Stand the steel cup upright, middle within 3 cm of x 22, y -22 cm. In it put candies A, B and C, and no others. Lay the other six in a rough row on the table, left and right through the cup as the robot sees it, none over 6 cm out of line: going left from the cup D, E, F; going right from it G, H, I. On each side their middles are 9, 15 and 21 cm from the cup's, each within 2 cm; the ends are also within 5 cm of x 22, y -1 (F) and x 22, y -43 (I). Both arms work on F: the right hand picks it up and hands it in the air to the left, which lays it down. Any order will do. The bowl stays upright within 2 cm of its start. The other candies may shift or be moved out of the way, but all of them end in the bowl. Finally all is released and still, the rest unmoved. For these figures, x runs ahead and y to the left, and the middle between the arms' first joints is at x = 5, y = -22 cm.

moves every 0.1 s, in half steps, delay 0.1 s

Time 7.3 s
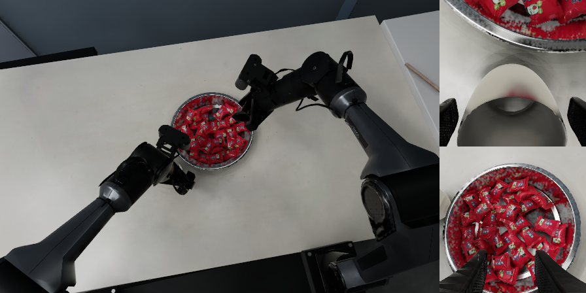C572 R510656325439579507540523589041 L466683292503600507588501452094

L500500500500500500490
L500500500500500500490
L500500500500500500490
L500500500500500500490
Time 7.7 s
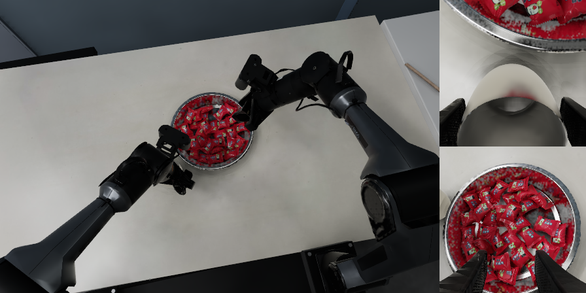C572 R510656325439579507540523589041 L466683292503600507588501452080

L500500500500500500490
L500500500500500500490
L500500500500500500490
L500500500500500500490
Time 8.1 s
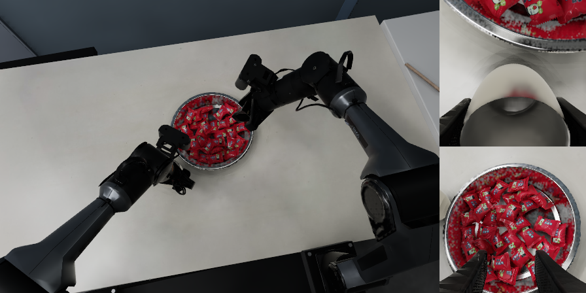C572 R510656325439579507540523589041 L466683292503600507588501452070

L500500500500500500495
L500500500500500500495
R502514502502490488500 L503486494500502500495
R503526505505480478500 L507472491500502500505
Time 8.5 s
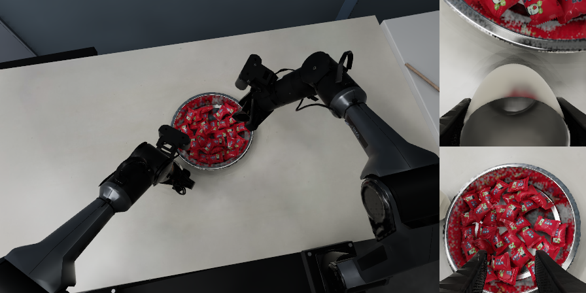C572 R510656325439579507540523589041 L466683292503600507588501452070

R508538503506474469500 L520472471500506500500
R512544502507470465500 L533472454500510500500
R514544502507470463500 L541478439500514498500
R514544504507470463500 L542488429500514500500
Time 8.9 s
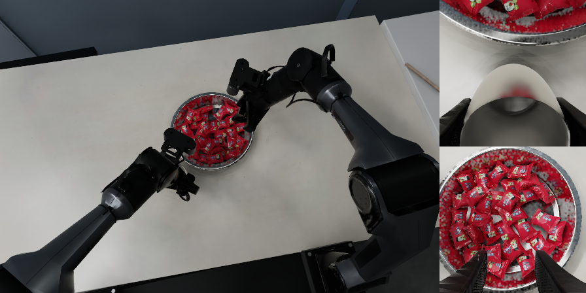C572 R510660325449586503531515594041 L469681289504600508586501449070

R516542504507472463500 L543492425500514500500
R515542506507472463500 L545492428500514500500
R515540506507474465500 L544490433500514500500
R515536506507476467500 L540490443502514498500
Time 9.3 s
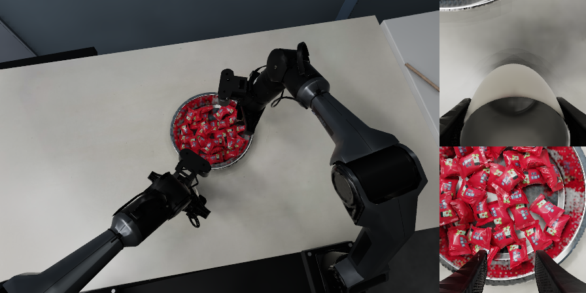C572 R511668326468595498513506599041 L477681275503600506581501441070

R516528504506482473500 L531490456502510498500
R515524506505484477500 L525492465502508498500
R513522506505486478500 L522494473502506498500
R511520506505486480500 L519494477502506498500
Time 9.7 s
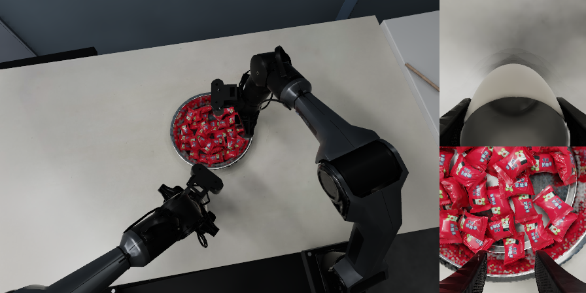C572 R511672326481598498502503600041 L482681267503600505577501436070

R511518506505488482500 L517494480503504496500
R511512506504492486500 L512494488
R511512506504492484500 L509498493
R511514506505490482500 L508502497
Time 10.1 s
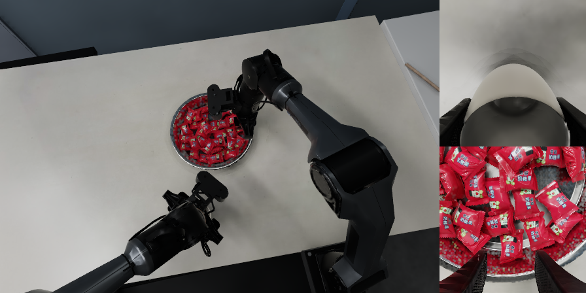C572 R512675327487599498496501600041 L484682264503600505576501435070

R511516506505488480500 L506506499502502498500
R511518506505486480500 L506508499
R511512506504490484500 L504508499
R509506505503494490500 L502506498
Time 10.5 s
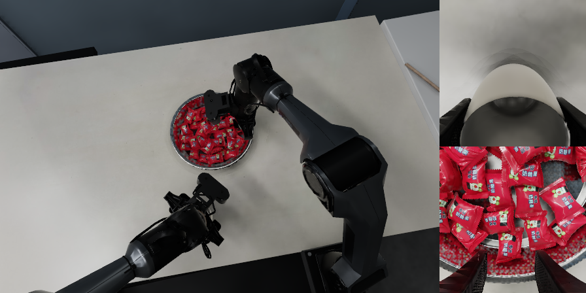C572 R512678327496600499489500599041 L485683264505600506575501434070

R509502505503498494500
R509500505
R509500505
R509500505
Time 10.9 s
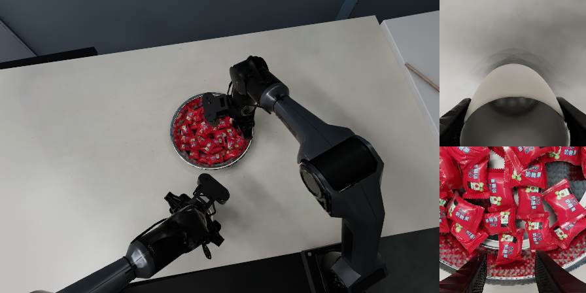C572 R512678327498600500487500599041 L485683264505600506575501434070

R508500503
R504500503
hold
hold
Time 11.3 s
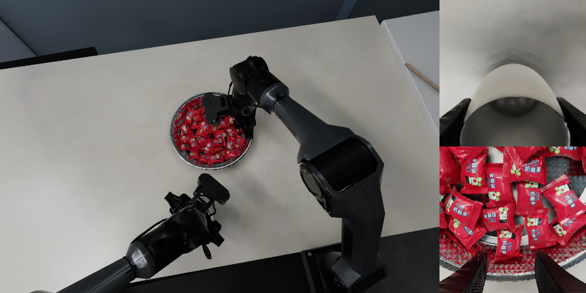C572 R513678327500600500486500599041 L485683264505600506575501434070

hold
hold
R500500500500500500490 L500500500500500500515
R500500500500500500490 L500500500500500500515
R500500500500500500495 L500500500500500500510
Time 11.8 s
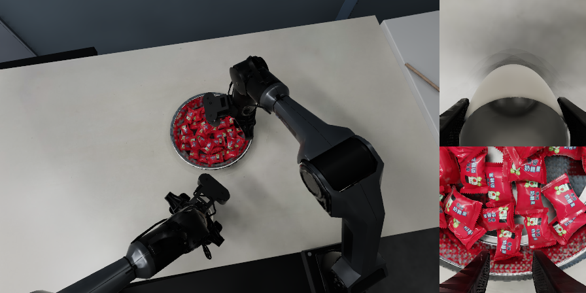C572 R513678327500600500486500599034 L485683264505600507575501434079

hold
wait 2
R500518500498504500500 L498472500
R500532500496508499500 L496454497
R500540500496510497500 L496440497
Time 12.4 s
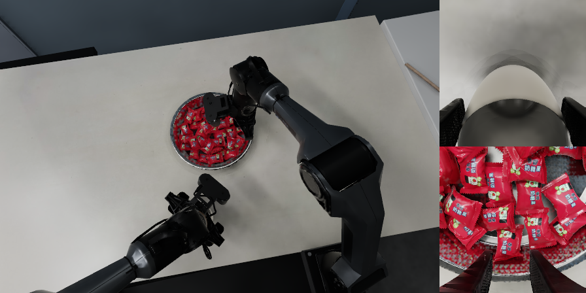C572 R513679327500600500487500599032 L485683264505600507575501434084

R500530500498508498500 L498448498
R500526502 L501452496
R498524500 L501458496
R498526500 L501458496
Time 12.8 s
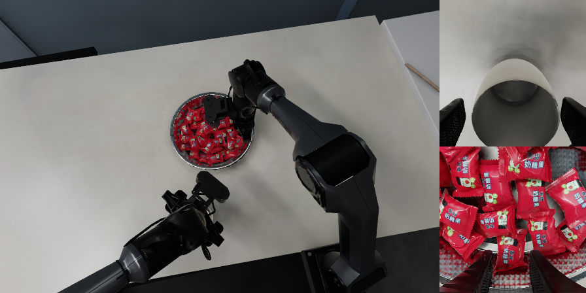C572 R514684327501600498491502600032 L485677264504600507576501435084

R498526500 L501460496
R498522500 L501462496
R498520500 L501464496
R498518498 L503466496
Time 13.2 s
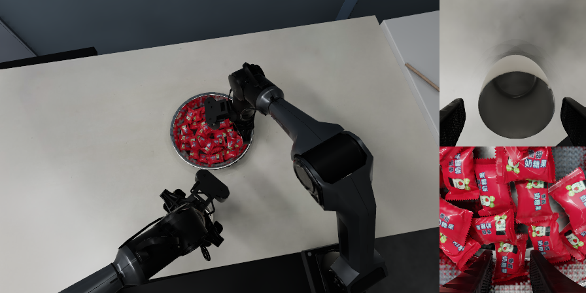C572 R514687327501600498492502600032 L484673264504600507576502435084

R498520498 L503466494
R496516497 L503470494
R496512499 L503476494
R496508499 L503482496
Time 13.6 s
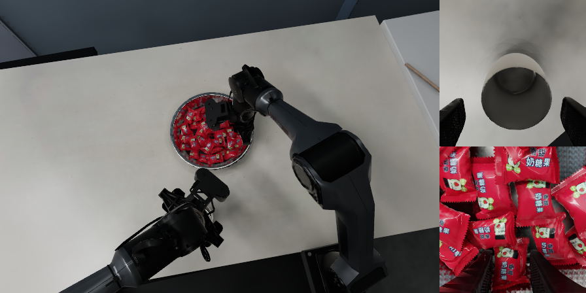C572 R514689327501600498492502600032 L484670264504600508576502435084

R498506500 L503484496
R498504500 L503484496
R496504499 L503486496
R498504498 L500492498
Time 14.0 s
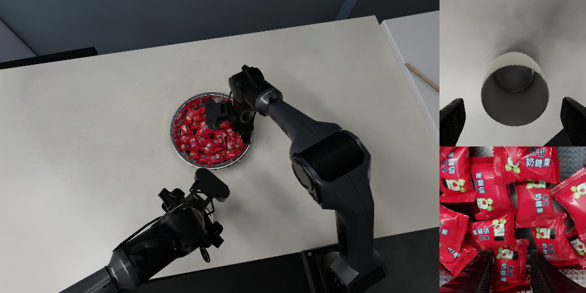C572 R514689327501600498492502600032 L485669263504600507575501434084

R498504498
hold
hold
hold
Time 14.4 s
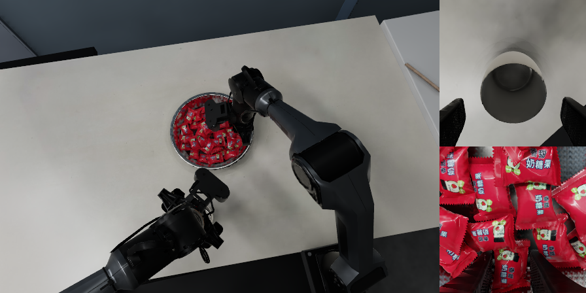C572 R514690327501600498492502600032 L485668263505600507575501434084

hold
R500500500498500500495
R502500500498500500495
R500500500498500500492
R498500500500500502492
R498500502500500502492
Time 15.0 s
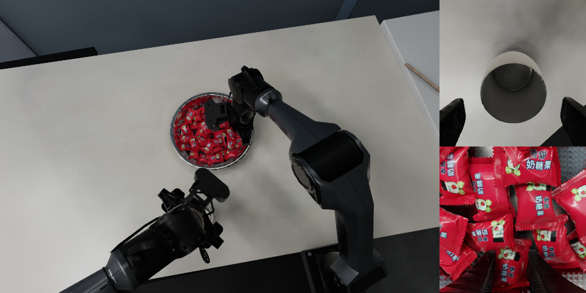C572 R514690327501600498492502600027 L485668263505600507575501434084

R500500500500500502495
R500500500500500500506
R500474500502500502500 L474488500505490497500
R500448500506500503500 L445476500509478493500
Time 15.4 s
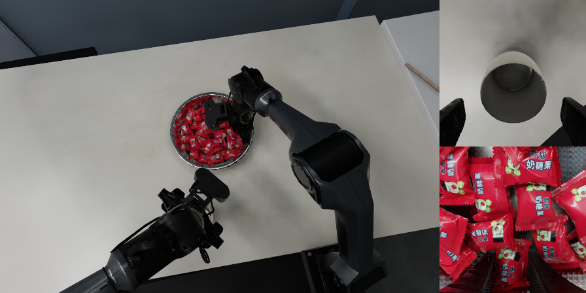C572 R514690327501600498491502600027 L485668263505600507575501434084

R500436502507500505500 L436476499509474493500
R500420500509500505500 L423480501511468495500
R501416496509500505500 L419484503513466496500
R503424496508500503500 L427488504511470495500
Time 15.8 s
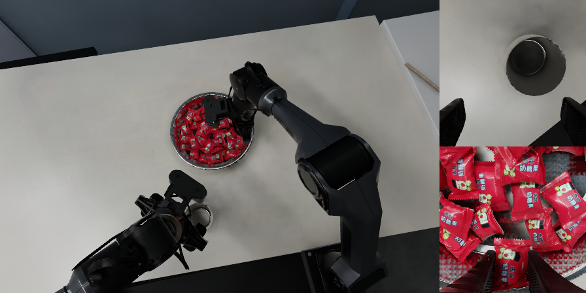C572 R513683328499600502491498600027 L476663262508599511582500443084

R497436481 L425492503511468495500
R489444466504498503500 L421494503511466495500
R487454464 L429498504508470497500
R480468445500498500500 L425498503508468497500
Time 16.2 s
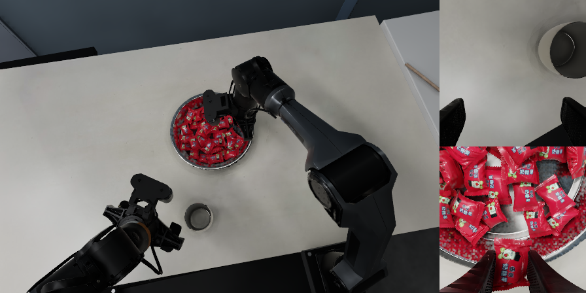C572 R512672326497600506490494599027 L462660261508598518592500461084

R474478430498496500500 L421498503508466497500
R475484432 L427500502508470497500
R474484430500496500500 L423500499508468497500
R470484427500498500500 L417500498508466499500
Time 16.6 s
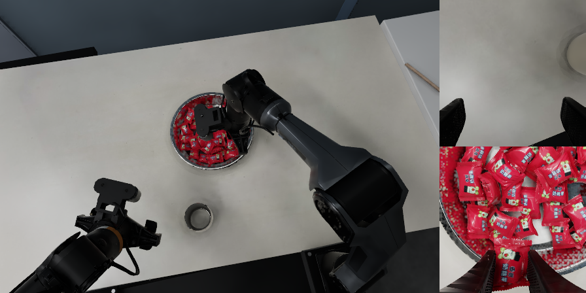C572 R508670315498600504487496599027 L451658261507597524597498477084

R475486436500498500500 L425502500508470499500
R471484437502498500500 L424502497506468499500
R469484433502496500500 L418500496506466499500
R474486442 L426500496506470499500
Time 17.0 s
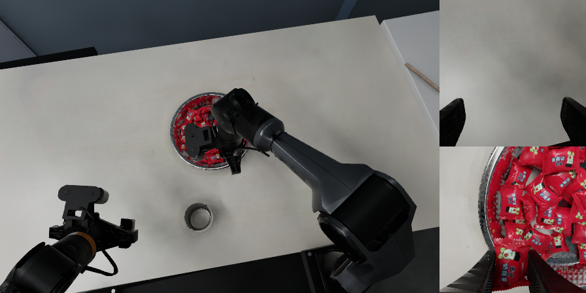C572 R503669303499600502484498599027 L439657260505595529600496495084

R473486438502496500500 L422502493506470499500
R469486433 L418502492504468499500
R474486442502498500500 L428504494502472498500
R473486438502496500500 L428502494504472499500
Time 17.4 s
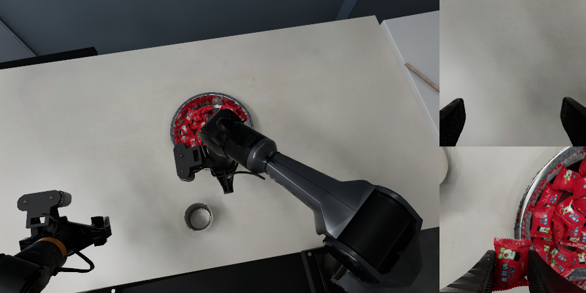C572 R499668293499600501482499598027 L427656260501594533599495512084

R471486431 L424502493505470497500
R476486438500498500500 L432502494505474497500
R475486434500496500500 L432500498507472497500
R477486436 L434500499508474497500
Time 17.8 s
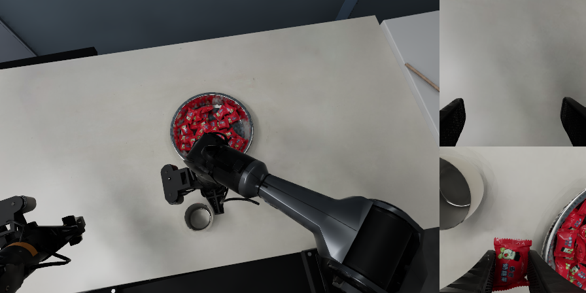C572 R492667281499600501478499598027 L413655258496594535595493532084

R478486438500498500500 L435500501508474497500
R488488458 L457502502507484497500
R493490465 L465502503505486497500
R494490469500500500500 L465502503504488499500
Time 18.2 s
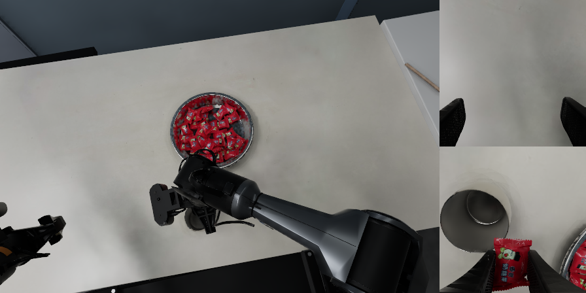C572 R488666273499600501476499597027 L404655257493593537589490544084

R494490469 L465502505504488499500
R496490471 L469502508504488499500
R499490476500500498500 L473502508504490499500
R501490480 L477500509504492501500
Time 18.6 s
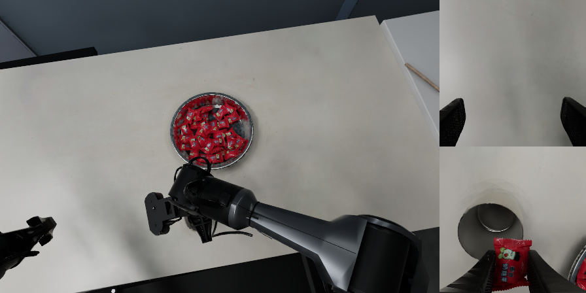C572 R486666268499600500475499597027 L399654256491592538586488550084

R501490482 L476498511504494501500
R498490484500500500500 L476500511504492501500
R496490483 L476500511504492501500
R499490490 L482500512504494501500
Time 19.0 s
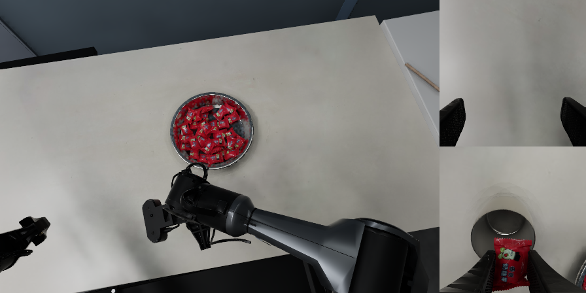C572 R485666265500600500475500597027 L397654255489592539583487553084

R501488494 L486500512
R502488498 L490500511
R502490498 L492500511
R502490498 L492500511
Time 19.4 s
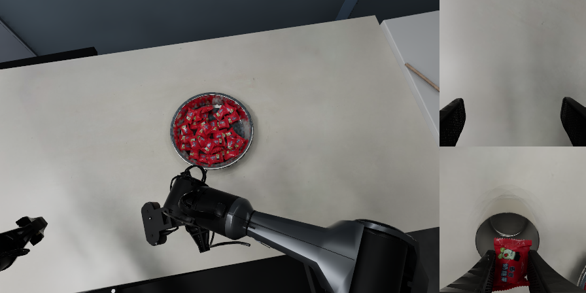C572 R485666264500600500474500597027 L396654255489591539583486555084

R502488500 L492500511
R502490500 L495500509
R502494500 L495500505
L497500504
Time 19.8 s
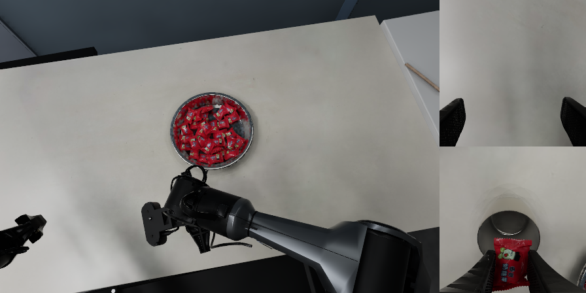C572 R486665264500600500475500597027 L395654256489591540582486555084

hold
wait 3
R494522499498498498500
R490540497
R490540497
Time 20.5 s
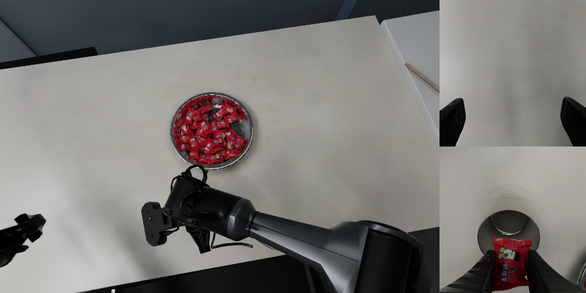C572 R486665264500600500475500597027 L395654257488591540582486555084

R492546497
R496546499
R498548500
R498544500
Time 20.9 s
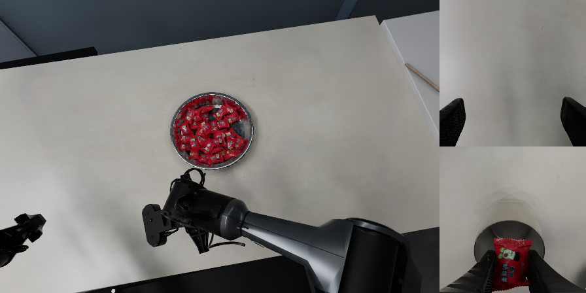C572 R485670264501600499474501597027 L395654257488591540582486555084

R498538498
R498534498
R498532498
R498532498
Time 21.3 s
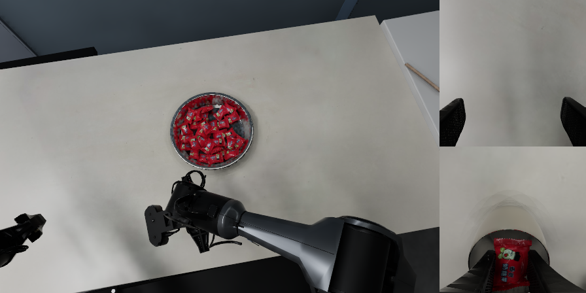C572 R485675264501600500475501597027 L395654257488591540582486555084

R498532498
R500526498
R500520498
R500514498
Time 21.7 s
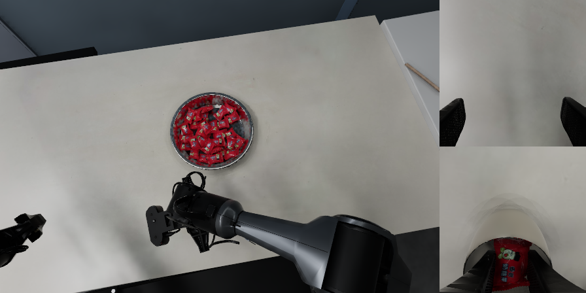C572 R485677264501600500475501597027 L395654257488591540582486555084

R500514498
R500514498
R500514498
R500512498
R500506498
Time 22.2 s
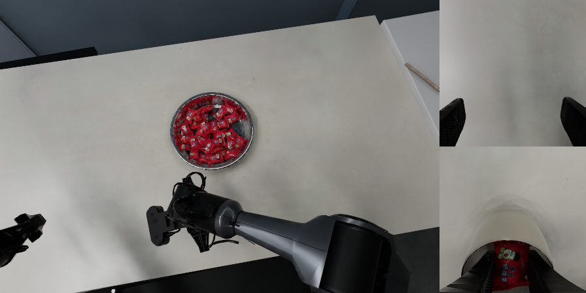C572 R485678264501600500475501597027 L395654257488591540582486555084

hold
hold
hold
R500498500500500498514
R500498500500500498505
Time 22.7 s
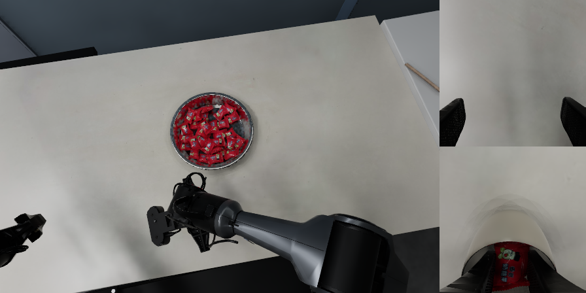C572 R485679264501600500474501597028 L395654257488591540582486555084

R500460500500502500500
R502426500500502500500
R509416523502500502500
R516418545504498503500
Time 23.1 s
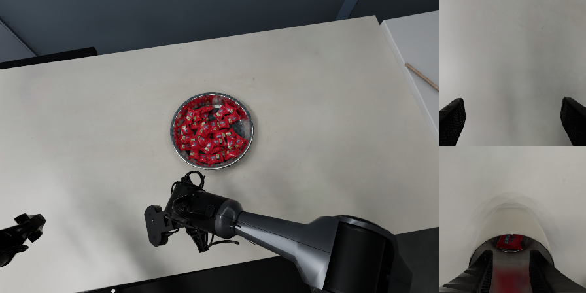C572 R484674264501600500474500597031 L395654257488591540582486555084

R527454566504496503500
R531480579504494501500
R532496585504494501500
R524496562
